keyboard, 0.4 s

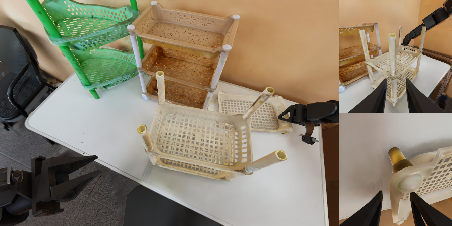R 486 562 299, -22 91 35, -96 -27 10, 42. L -158 321 60, 90 4 43, 43 0 -90, 29. Base. Camera 586, 0 87 50, 100 0 0

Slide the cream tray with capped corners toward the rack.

R> d2 x42
